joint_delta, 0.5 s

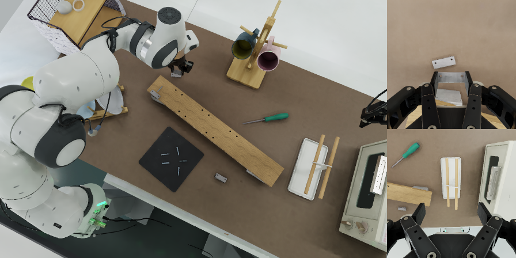R joints -1 6 6 -79 -2 82 6, 565 -369 381, -5 -5 -100, 0 -100 5, 88. L joints -10 25 -7 -100 3 127 -20, 652 280 62, 2 0 -100, 10 -100 0, 45. Camera 228 16 979, 23 10 -97, 41 -91 0

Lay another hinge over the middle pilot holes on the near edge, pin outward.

L487370462362494499536459
